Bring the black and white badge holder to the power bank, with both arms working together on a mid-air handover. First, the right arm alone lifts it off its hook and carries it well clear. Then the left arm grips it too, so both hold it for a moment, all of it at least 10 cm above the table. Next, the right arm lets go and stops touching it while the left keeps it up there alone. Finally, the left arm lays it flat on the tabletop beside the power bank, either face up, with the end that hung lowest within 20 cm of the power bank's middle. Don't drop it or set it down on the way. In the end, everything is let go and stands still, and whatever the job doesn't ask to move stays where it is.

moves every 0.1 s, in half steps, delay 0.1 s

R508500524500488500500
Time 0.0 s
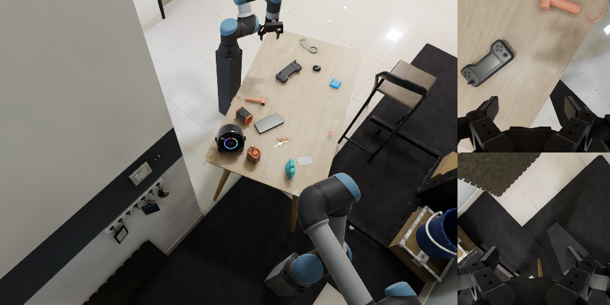C563 R647817226502600500401502490085 L557817598500600498401500489085

R514500549500478500500
R528502597500456500500
R535504626500444500500
R537506660501428502500
R535506671501422502500
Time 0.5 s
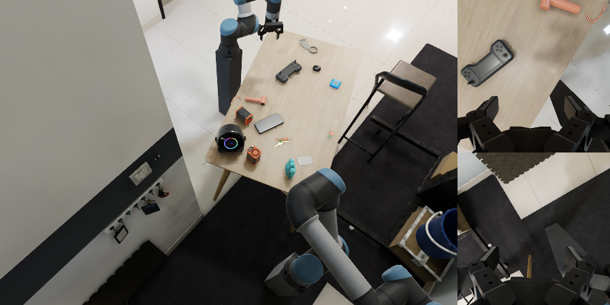C563 R652816243502600500407502462085 L557816598500600498401500489085

R524506682501418502500
R512506683500418500500
R487506682501420502500
R470506680501420502500
R442506673500424503500
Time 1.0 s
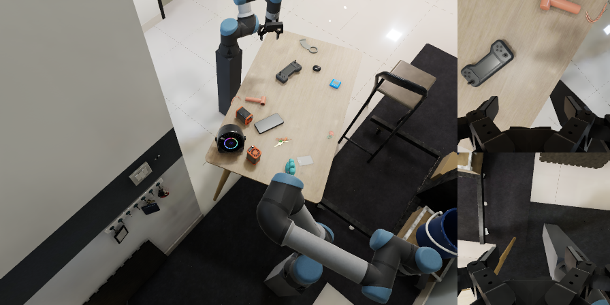C563 R656817284501600501448502414085 L557816598500600498401500489085

R429504668498424501500
R405504656498428501500
R393504648501428502500
R374504632501430502500
R364502622498430501500
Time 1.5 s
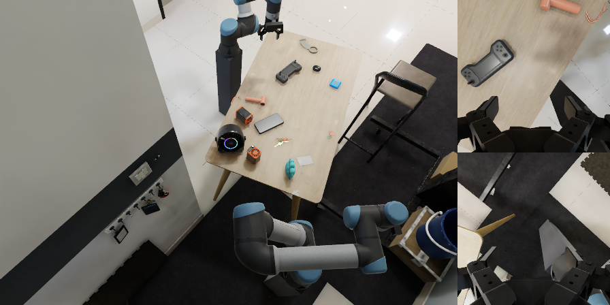C563 R637817320500600501505501400085 L557816598500600498401500489085

R349502605498432501500
R342502593498432501500
R334502575498434501500
R328504561498434501500
R322504543500436500500
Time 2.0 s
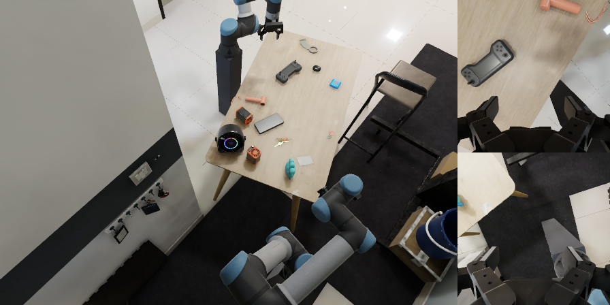C563 R602817343499600500556501417085 L557816598500600498401500489085

R322506533502436499500
R320508517505438496500
R322512506508440494500
R320516490515442494500
R321520481520442493500
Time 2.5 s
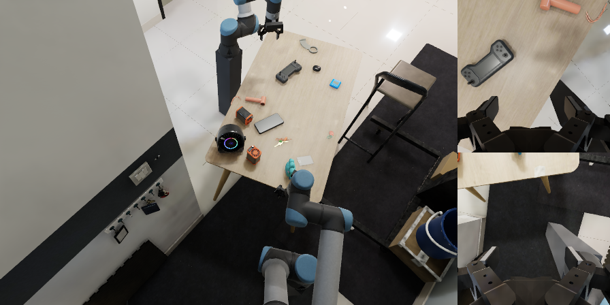C563 R562818348501600505589501454085 L557816598500600498401500489085

R322524469525444494500
R324526462531444494500
R328530454536448498500
R330532450541448502500
R332534443545452506500
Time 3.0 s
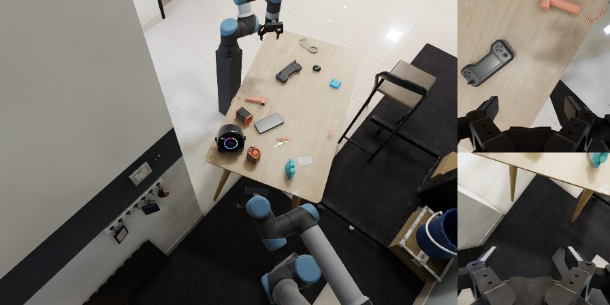C563 R521823341497596530600504497085 L557816598500600498401500489085

R332536439549452508500
R332540436550456513500
R334542435549456516500
R335542433548458521500
R335542433549460526500
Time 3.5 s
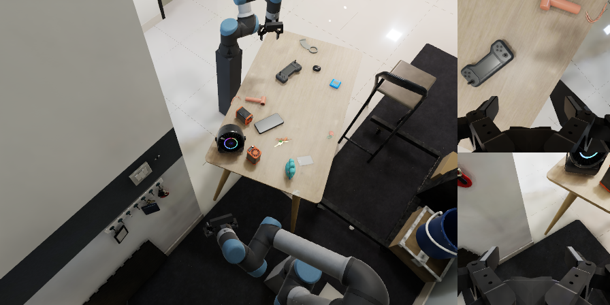C563 R482830328472576559593507535085 L557816598500600498401500489085

R335542433547462530500
R335542436545462534500
R333540440541464534500
R331538444539466536500
R328536451535468534500
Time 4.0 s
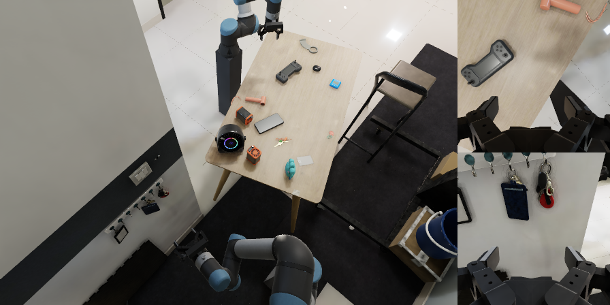C563 R443837314437539567575511565085 L557816598500600498401500489085

R328534457531468534500
R323528467523472530500
R322526476519474526500
R334520492513482518500
R350518500510484513500
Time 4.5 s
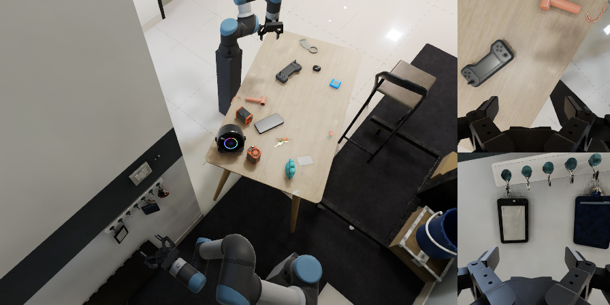C563 R403843306417507555556513582085 L557816598500600498401500489085

R392512506502492506500
R423510508
R465508506
R485508504
R500510500
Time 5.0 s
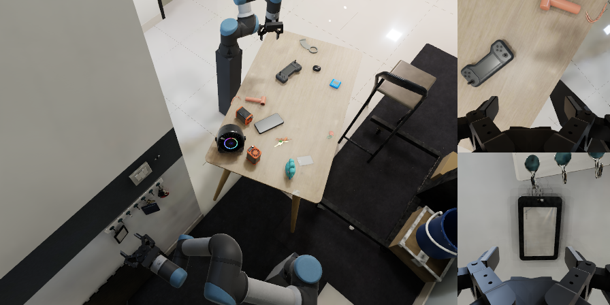C563 R382843307414502551551513585085 L557816598500600498401500489085

R502510499
R502510499
R500508500
R500506500
R500504500
hold
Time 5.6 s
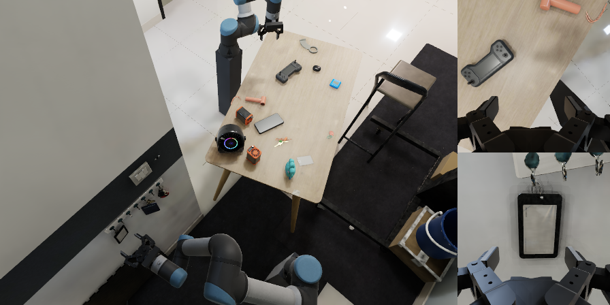C563 R383844307414502551551513585085 L557816598500600498401500489085

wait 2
R492504509501502502500
R482506519504506505500
R472508529503510508494
R471508532503512508494
R474508529502512506492
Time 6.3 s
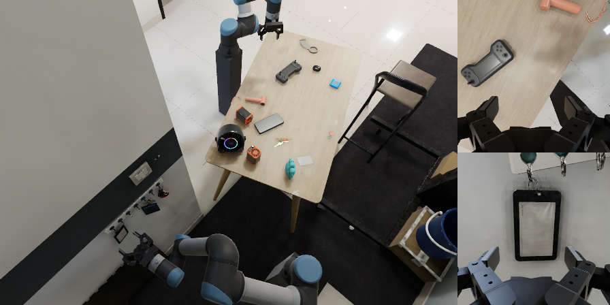C563 R379846311416499554554513583082 L557816598500600498401500489085

R476506525501510504500
R483502518501506502494
R487500510
R495500504
hold
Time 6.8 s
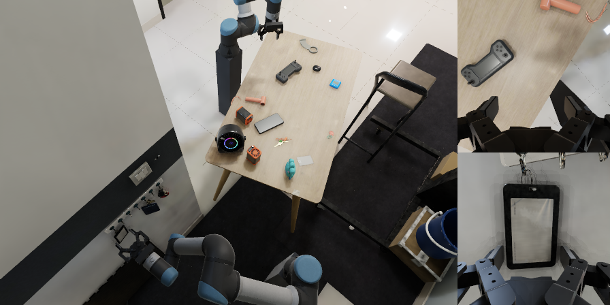C563 R375847315419497559558514580073 L557816598500600498401500489085

hold
hold
R500498503500500500460
R500498503500500500460
R500498503500500500460
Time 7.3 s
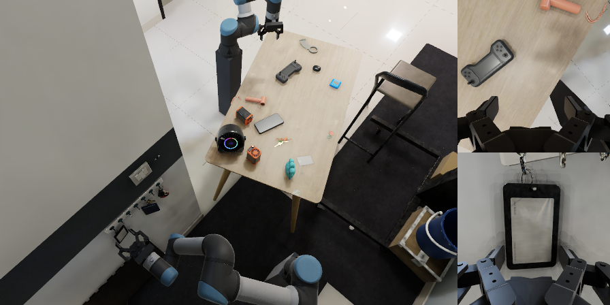C563 R375847315419497559558514580067 L557816598500600498401500489085

R501498502500500500460
R501498502500500500460
R501498502500500500460
R505496496494500495490
R511494492489500488490
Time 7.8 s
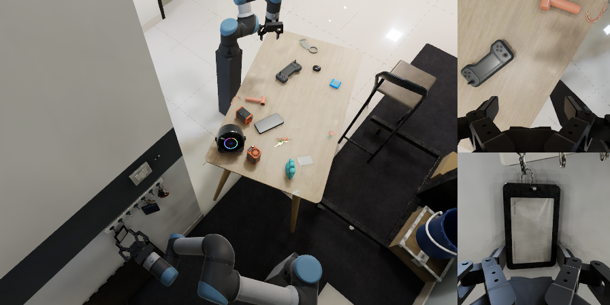C563 R375847315419497559558514580063 L557816598500600498401500489085

R519490486483500480490
R522486483483500478490
R526480481479500476490
R524478479479500476490
R524474479480500477490
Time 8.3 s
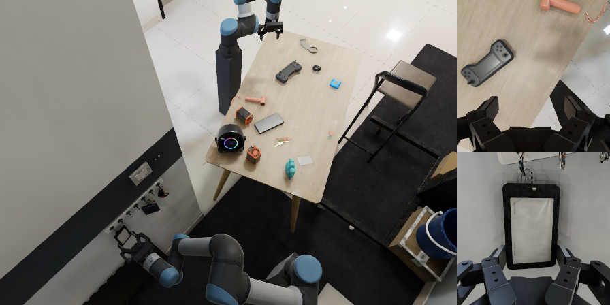C563 R379846312420519558560514578063 L557816598500600498401500489085

R522474479483500480490
R514478485490500490490
R506484491
R501490494
R501492494
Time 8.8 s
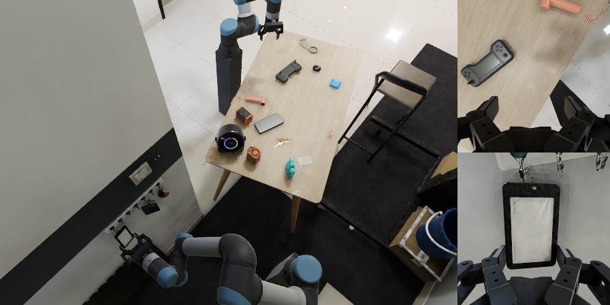C563 R382843309424533556562515577063 L557816598500600498401500489085

R499492496
R500494497
R500494497
R500496497
hold
hold
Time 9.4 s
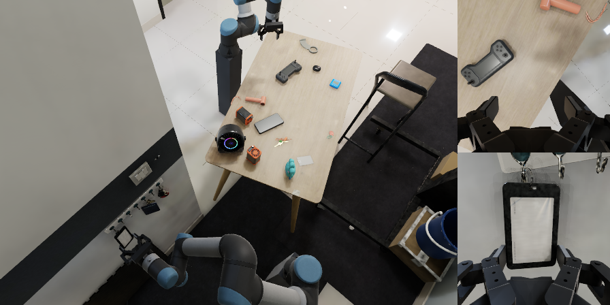C563 R383842309423532555562515577063 L557816598500600498401500489085

hold
R505494496498500497490
R510488493495500494490
R514484489495500494490
R515486486
R523486480
R531486474
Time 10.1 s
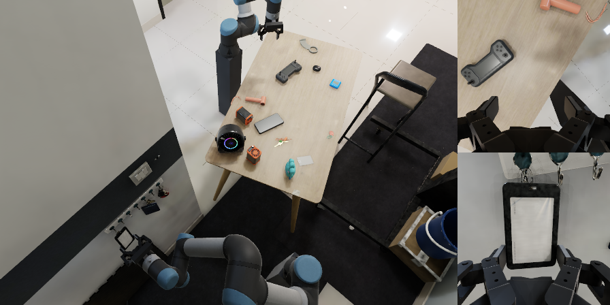C563 R385839307424536555562515577063 L557816598500600498401500489085

R550486480502500503490 L497498482494500499500
R566488488506500508490 L491496464492500499500
R585488504510500510490 L485494444485498496500
R594484512511502512490 L484494435483498498500
R599484538512504509490 L480492417478498497500
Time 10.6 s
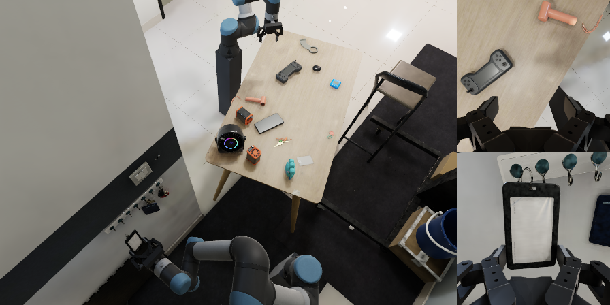C563 R399836304423530556562515577063 L555816592502600491401501489085

R599486558510506507490 L478490407475498496500
R600488580512508503490 L473488398472498496500
R599488586512508503490 L474488395471498494500
R598488594512508503490 L472490393472498496500
R597488600512508503490 L472490393471498494500
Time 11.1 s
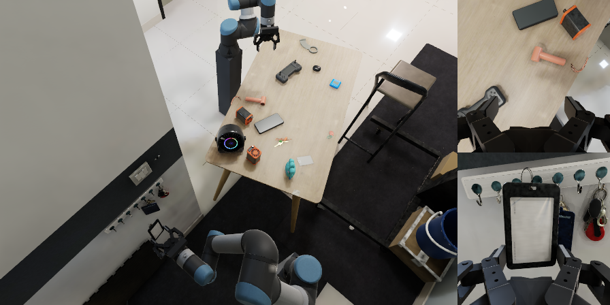C563 R421833318424520562565511575063 L550813570505595471401502487085

R599488606512510503490 L474490395472498496500
R602488609512510503490 L475490394471498494500
R602488613511512502490 L475490394474498495500
R601488614511512502490 L472490393474498495500
R599486616510514500490 L474490395474498495500
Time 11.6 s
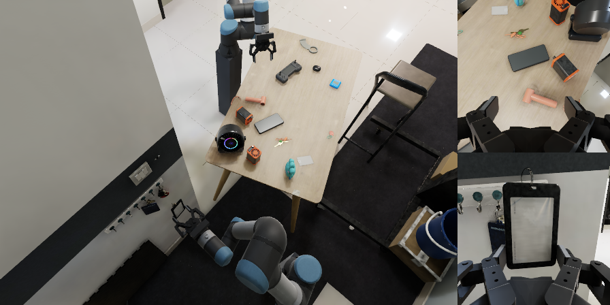C563 R444830342429512569570506571063 L544810545510586450401502485085

R599486616510514500490 L474490395471498494500
R599484618510516500490 L474490395471498494500
R599484618508518501490 L474490395472498496500
R596482618506520501490 L474490395472498496500
R596482618506520501490 L474488392472498496500
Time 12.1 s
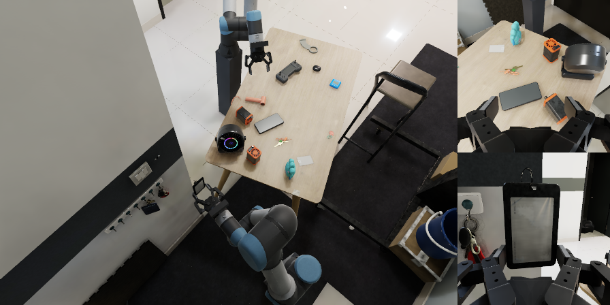C563 R466826369438506578578502562063 L538807521514572432402502482085

R594480619504522499490 L472486393471498494500
R596480621504522499490 L474484392471498494500
R593478620504524499490 L472484393471498494500
R592480623504526499490 L473482390472498496500
R590478623503528500490 L472484393472498496500
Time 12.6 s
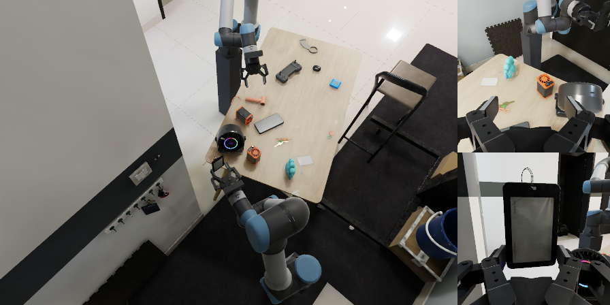C563 R487821396452503588588500548063 L532805497518554418402502480085

R591480624500528500490 L474482392469498496500
R591480624500528500490 L472484393469498496500
R591482624500528500490 L472484393471498494500
R588484621502528499490 L473486398474498495500
R587486620499528498490 L474486402474498495500
